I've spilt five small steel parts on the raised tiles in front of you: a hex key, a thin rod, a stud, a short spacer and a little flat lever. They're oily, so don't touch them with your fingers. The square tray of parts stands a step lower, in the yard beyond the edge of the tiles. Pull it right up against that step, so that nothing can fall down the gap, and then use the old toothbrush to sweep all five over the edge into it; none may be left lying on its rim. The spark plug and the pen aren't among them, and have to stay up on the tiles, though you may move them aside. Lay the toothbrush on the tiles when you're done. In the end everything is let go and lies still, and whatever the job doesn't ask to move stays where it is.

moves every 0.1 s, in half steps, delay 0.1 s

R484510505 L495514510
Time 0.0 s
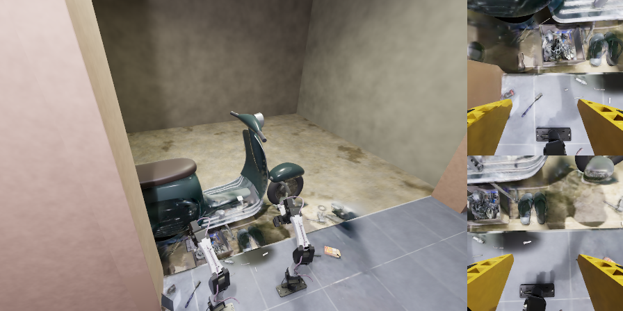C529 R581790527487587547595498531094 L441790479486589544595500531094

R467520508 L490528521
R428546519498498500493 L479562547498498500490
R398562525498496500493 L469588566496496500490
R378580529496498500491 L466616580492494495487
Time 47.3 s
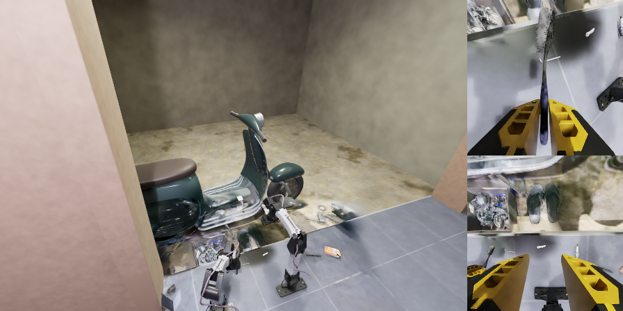C529 R558800535488593534595500532046 L507845480541586531591459492010

L633510486481424489492
L621508495485426491492
L612494510491430491492
L585484522499440492492
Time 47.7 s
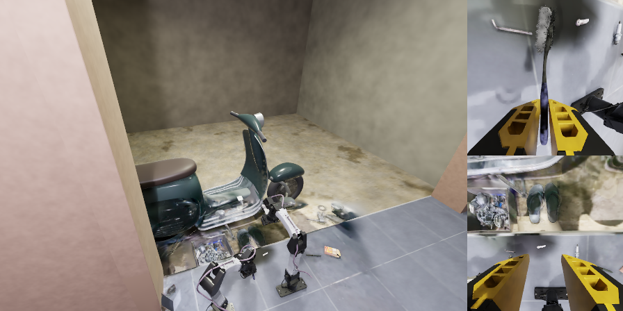C529 R558800535488593534595500532046 L531847473539587530587454520010

L560486526504452494492
L530488526506466498492
L516490525508478501492
L510490523510486503492
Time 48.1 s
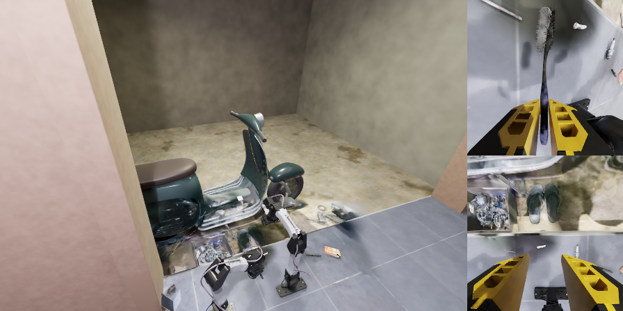C529 R558800535488593534595500532046 L540847473536587534579452538010

L511492521510492503492
L513492519510496503492
L513492519510496503492
L509494515508496505492
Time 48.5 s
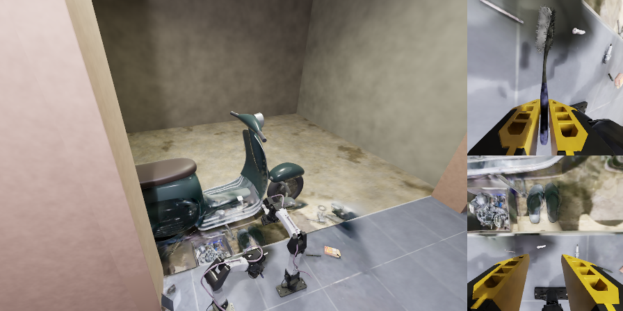C529 R558800535488593534595500532046 L540846474535586537578452540010

L505496510506498502492
L502498506
hold
hold
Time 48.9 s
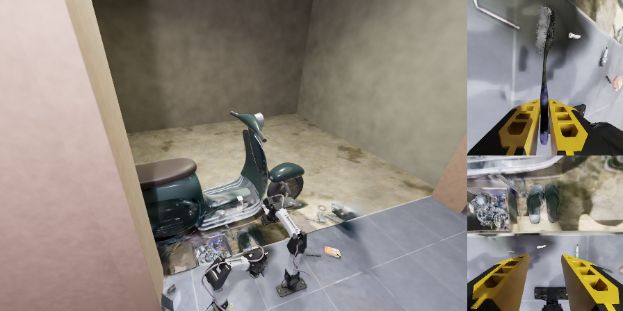C529 R558800535488593534595500532046 L541845476533585540578451539010

hold
hold
L504512500498504500492
L508524503496508500492
L513556509492516497492
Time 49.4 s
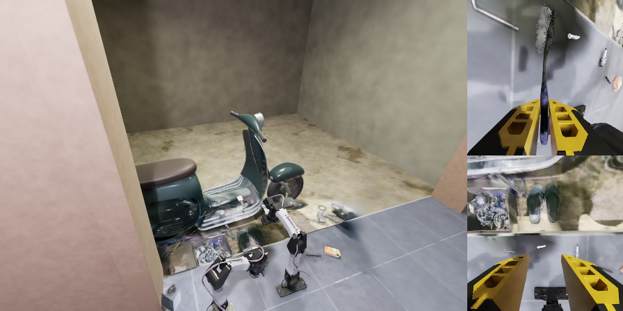C529 R558800535488593534595500532046 L542846476534585540578451539010

L517582509488524497492
L502592498484524501492
L485594483483518507492
L466566473486514505492
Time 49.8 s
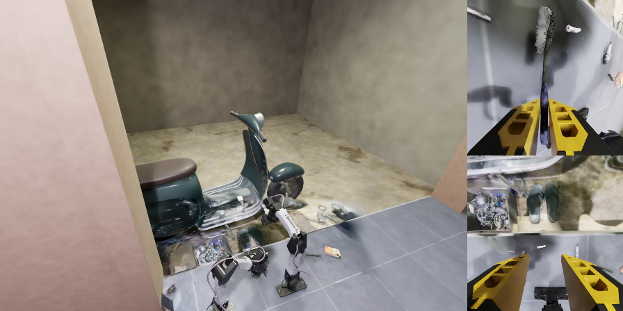C529 R558800535488593534595500532046 L547855481539584537579448533010

L450544470490510503492
L436530467490506503492
L431520461490504503492
L427520455490502503492
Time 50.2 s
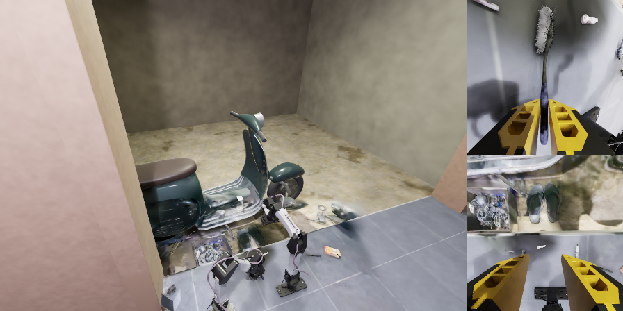C529 R558800535488593534595500532046 L542859479540585535581450530010

L427520451490502503492
L426518448488508503492
L422518448488516503492
L416518448490526503492
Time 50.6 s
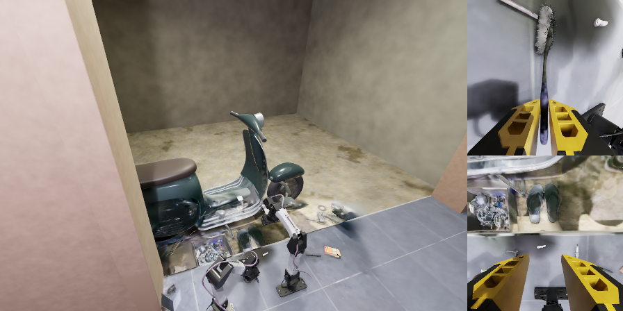C529 R558800535488593534595500532046 L533859474540586533581451530010

L414520448490534501492
L409520451490542501492
L407520453490548501492
L405520455492554499492
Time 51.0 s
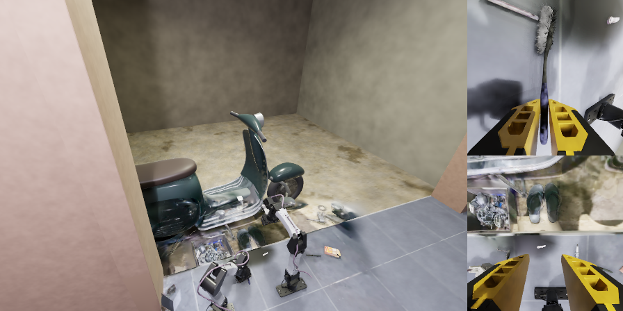C529 R558800535488593534595500532046 L519859472542587527585452521010

L407520459494556500492
L406520463494556498492
L406518473494554500492
L405518485496552500492
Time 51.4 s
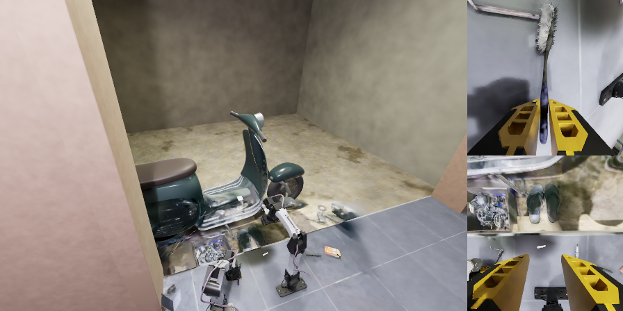C529 R558800535488593534595500532046 L504859470547587514588452502010

L402520491498548502492
L398520499500546506492
L395520506501542508492
L395520514501540510492
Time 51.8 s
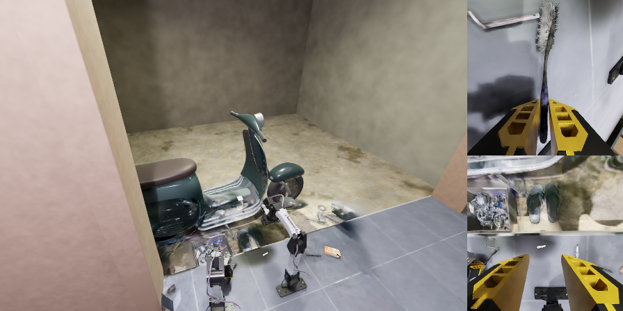C529 R558800535488593534595500532046 L491859471552585501584448483010

L392518520503538512492
L394516524501534512492
L396516527501530512492
L400514527499526512492
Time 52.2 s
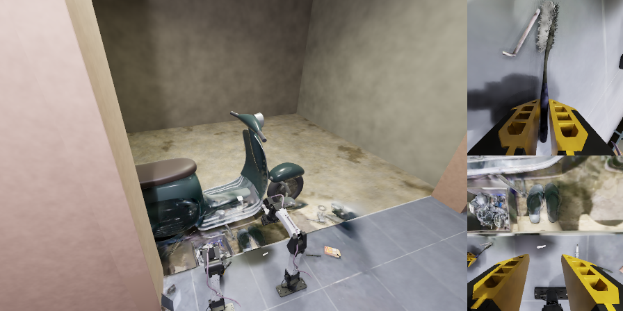C529 R558800535488593534595500532046 L476860477551586493580449468010

L404514529499522510492
L405514531497516510492
L407514533497512510492
L413496532507504515492
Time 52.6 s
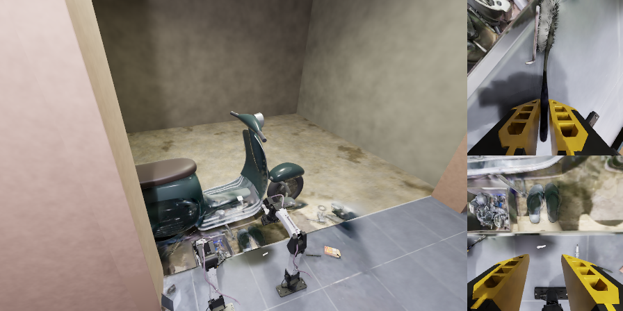C529 R558800535488593534595500532046 L463860485548587488577452458010

L420478528517498521492
L441454518530492526492
L461432513542492529492
L482428503539492521492
